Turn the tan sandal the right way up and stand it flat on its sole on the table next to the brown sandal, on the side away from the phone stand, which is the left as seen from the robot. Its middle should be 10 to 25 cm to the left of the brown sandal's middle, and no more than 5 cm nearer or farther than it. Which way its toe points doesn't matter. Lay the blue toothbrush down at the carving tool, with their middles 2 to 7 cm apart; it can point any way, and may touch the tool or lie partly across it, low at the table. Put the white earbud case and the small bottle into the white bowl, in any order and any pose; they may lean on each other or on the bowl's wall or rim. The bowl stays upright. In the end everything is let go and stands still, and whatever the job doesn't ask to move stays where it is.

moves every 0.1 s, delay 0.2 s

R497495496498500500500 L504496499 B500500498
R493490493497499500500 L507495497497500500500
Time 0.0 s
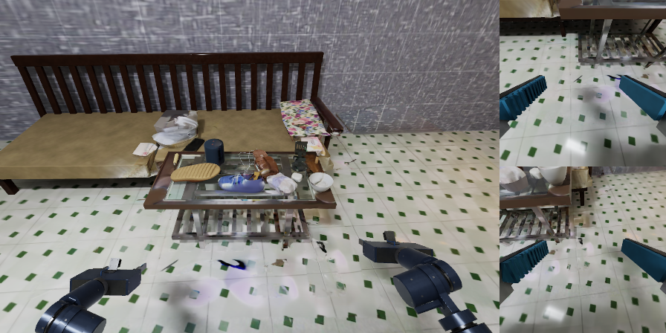C537 R608678376503566575600501496092e611639250 L398690361501565576600500499092e392643233 E500537

R486479485494498500500e516495508 L517486494494499500500
R480469478490498500500e519491516 L525477493493499501500
R477463473488498499500 L531471492492499501500
R473458471488498500500 L536467491490499500500
R472457471488497500500e502483538 L537466490490499500500
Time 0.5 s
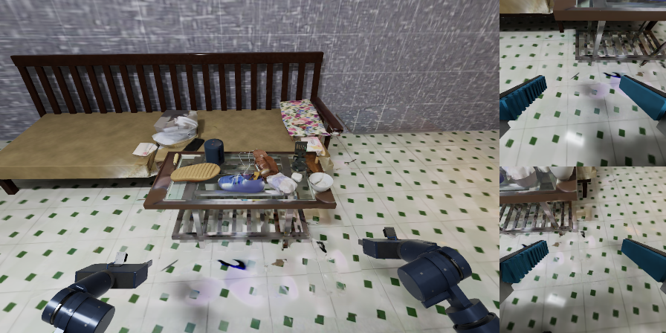C537 R600665366502577564600499498092e614636257 L409679358500572570600500500092e400642239 E500537

R472457471487497500500e501478544 L537464491491499500500
R477460474488497499500 L538464491490499500500
R477463476490497500500 L538464492490499500500
R484475484493498500500 L538463492491499500500
R490485491496499500500e499487516 L538463491491500500500e524475541
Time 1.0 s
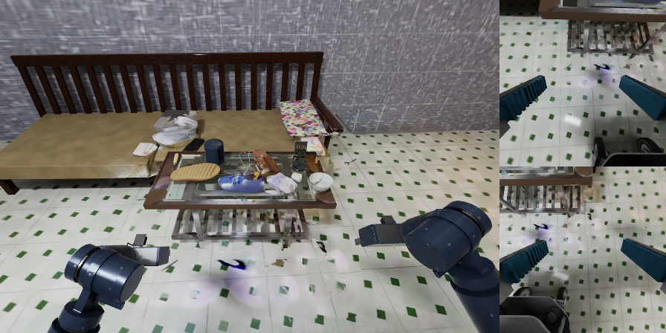C537 R586643350499589545600500503092e610627275 L430658354499583556600499503092e418636257 E500537

R496493496e507492508 L534467492491500501500e515475538
R500498500 L528471494493500501500
L519481496495500500500
L511490497496500501500e499489516
L505496497e493496511
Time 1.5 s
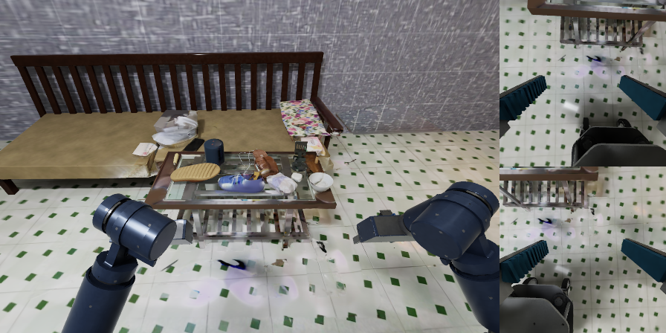C537 R583638349498590543600500504092e608623282 L447642350500589545600498504092e429625273 E500537

Re506498501
Re506499500 L499502499
L499503499
L499503499
L499502499
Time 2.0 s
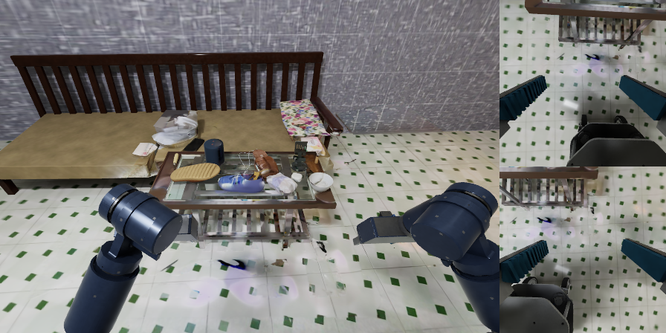C537 R583639348498591542600500504092e609623282 L448640350499590544600499504092e430623277 E500537

L499502499
L499502499
L499502498
L499502498
L499502499
L499502499
L499502499
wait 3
B505501500
B510502500
B515503500
B518504500
B520504500
B520505500
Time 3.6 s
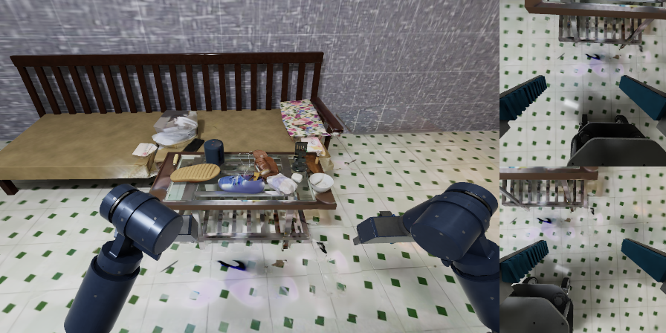C537 R584641353498591542600500504092e610625287 L449643354499590543600499504092e431625281 E500537

B520505500
B520505500
B520505500
B520504500
B521504500
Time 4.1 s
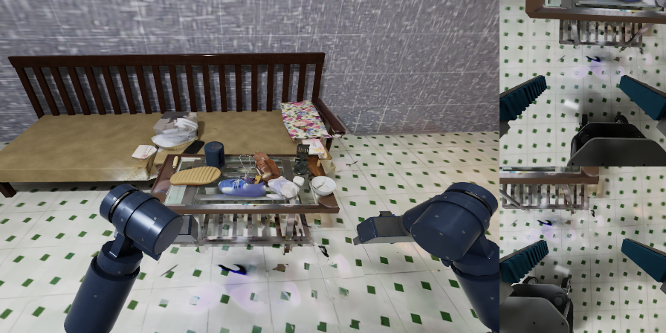C537 R582638350498591542600500504092e608622284 L447640352499590543600499504092e429622279 E500537

B521504500
B521505500
B520505500
B520505500
B520505500
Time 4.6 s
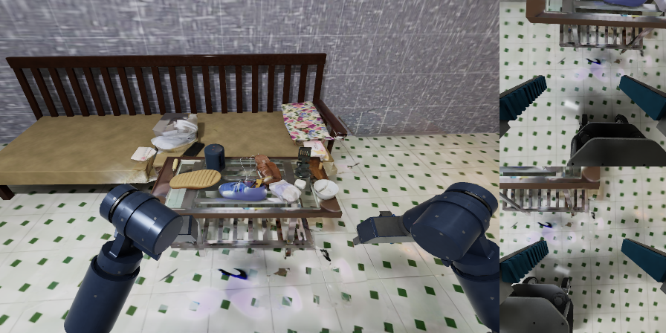C537 R579642348498591542600500505092e606626282 L444644349499590543600499504092e426626276 E500537

B520505500
B520505500
B521505500
B521504500
B521504500
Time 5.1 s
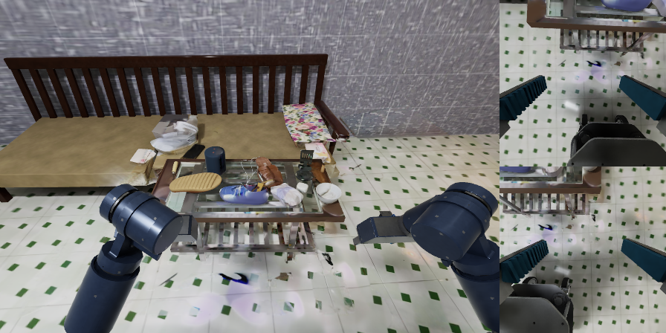C537 R581641347498591542600500503092e607624280 L446643349499590543600499503092e427625276 E500537

B520504500
B520505500
B520505500
B520505500
B520505500
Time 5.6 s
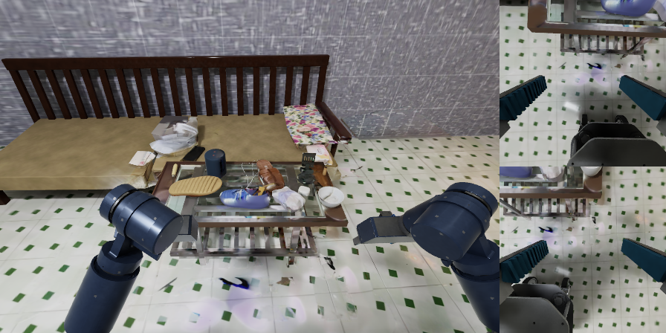C537 R583638352498591542600500504092e609621285 L448640354499590543600499503092e429622281 E500537

B520505500
B520505500
B521505500
B521505500
B521505500
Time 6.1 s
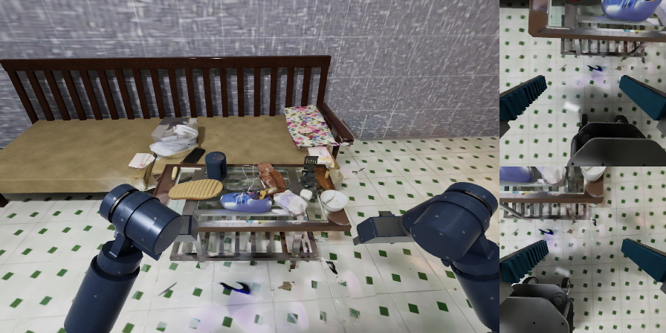C537 R583638350498591542600500505092e610622283 L448640350498590543600499505092e430622276 E500537

B521504500
B520504500
B520504500
B520505500
B520505500
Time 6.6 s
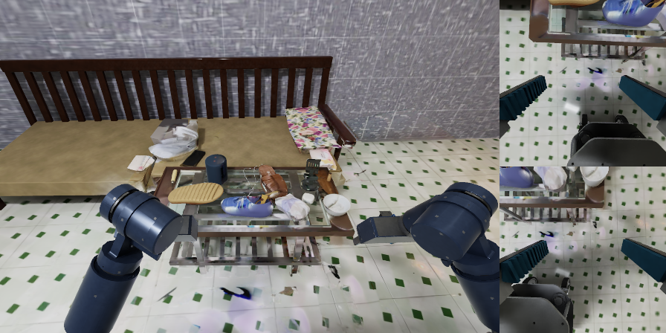C537 R583636349498591542600500503092e609620282 L448638351499590543600499503092e429620278 E500537

B520505500
B520505500
B520505500
B521505500
B521505500
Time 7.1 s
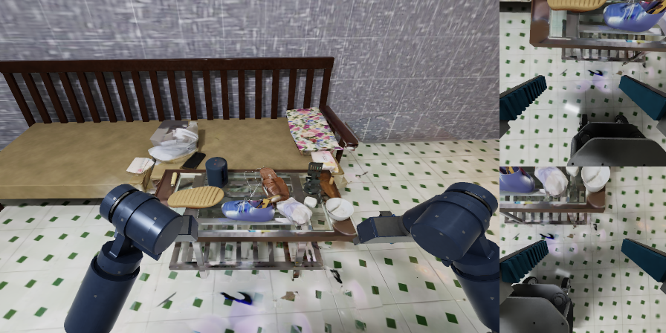C537 R582637349498591542600500503092e608621283 L447639352499590543600499503092e428621279 E500537

B521504500
B520504500
B520504500
B520505500
B520505500
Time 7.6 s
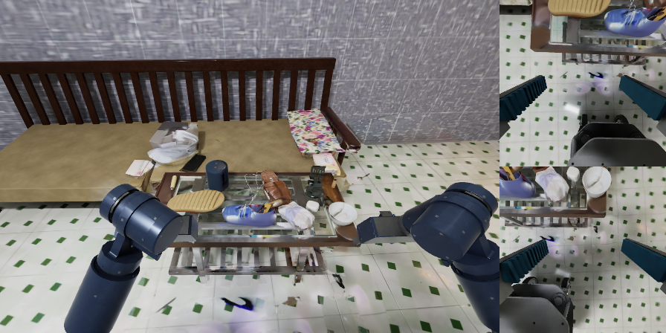C537 R583638350498591542600500504092e609622283 L448640351499590543600499503092e430622279 E500537

B520505500
B521505500
B521505500
B521505500
B520505500
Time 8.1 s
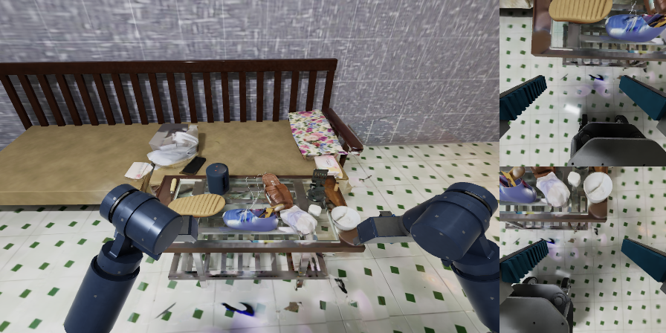C537 R584637350498591542600500505092e611620284 L449639349498590543600499505092e432621276 E500537

B520505500
B520504500
B520504500
B520504500
B520505500
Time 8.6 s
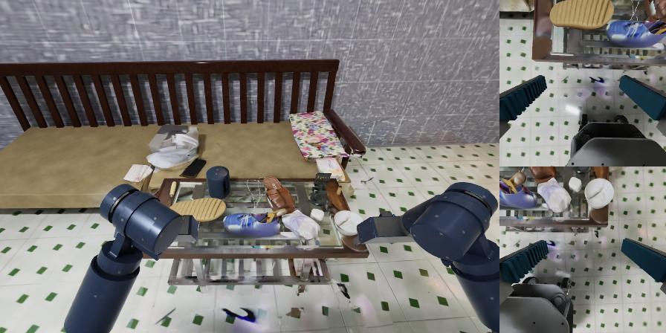C537 R584637351498591542600500504092e610621284 L449639353499590543600499503092e430621280 E500537

B520505500
B521505500
B521505500
B521505500
B521505500
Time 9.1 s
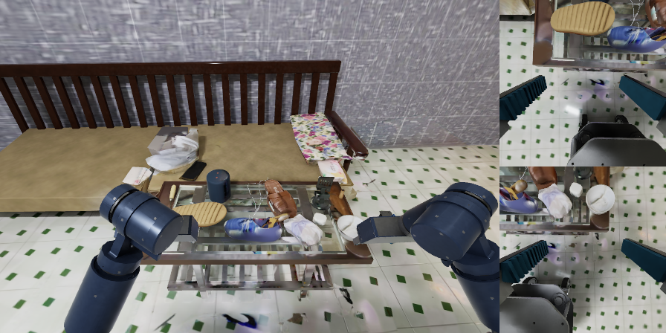C537 R583637350498591542600500504092e609620284 L448639351499590543600499504092e429621278 E500537

B520505500
B520505500
B520504500
B520504500
B520504500
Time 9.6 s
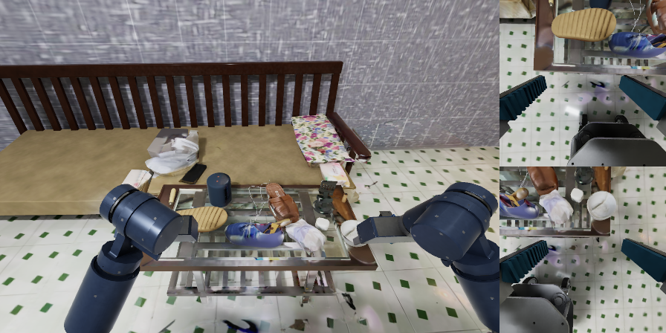C537 R582640349498591542600500504092e608624282 L447642350499590543600499504092e428624277 E500537

B520505500
B520505500
B521505500
B521505500
B521505500
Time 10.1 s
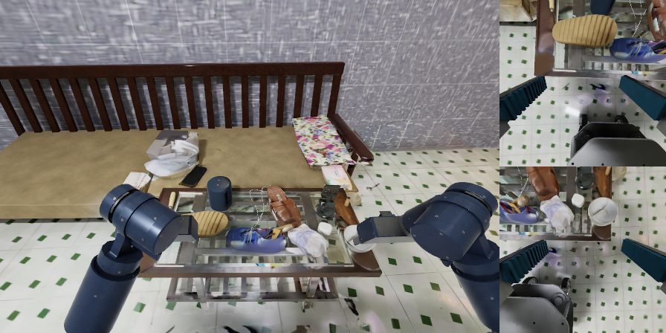C537 R583638349499591542600500502092e608622282 L448640352500590543600499502092e429622279 E500537

B520505500
B520505500
B520505500
B520504500
B520504500
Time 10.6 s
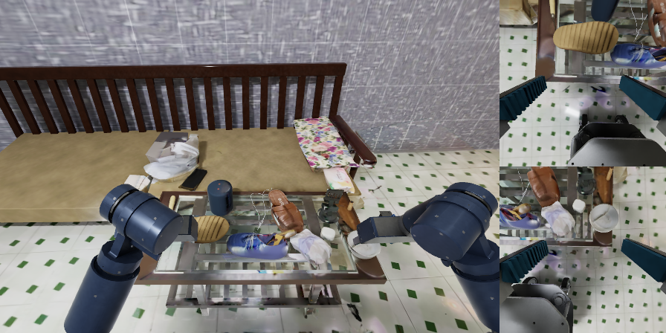C537 R588636350498591542600500504092e614620284 L453638351499590543600499504092e435620278 E500537

B521504500
B521505500
B521505500
B520505500
B520505500
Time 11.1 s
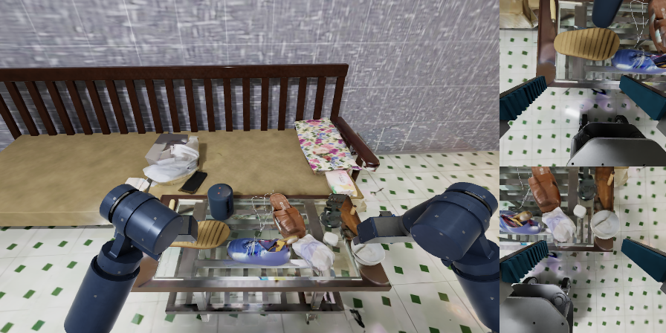C537 R585638351498591542600500505092e612622285 L450640351498590543600499505092e432622278 E500537

B520505500
B520505500
B520505500
B520504500
B521504500
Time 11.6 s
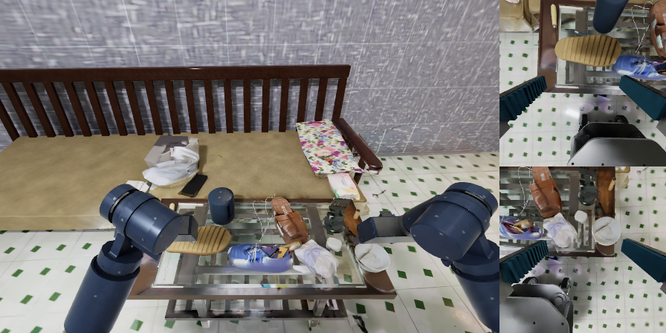C537 R579638347499591542600500503092e604622280 L444640350499590543600499502092e425622278 E500537

B521504500
B521505500
B521505500
B520505500
B520505500
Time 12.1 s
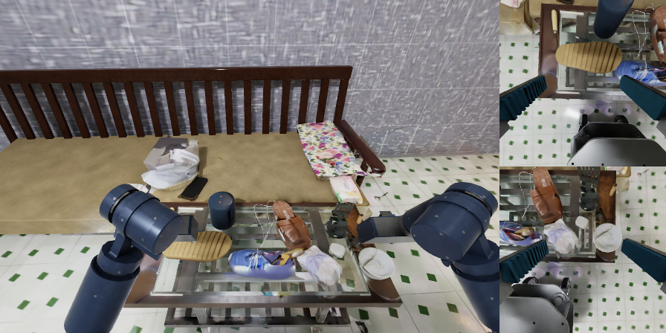C537 R584638345499591542600500503092e609622278 L449640348499590543600499502092e430622275 E500537

B520505500
B520505500
B520505500
B520505500
B520504500
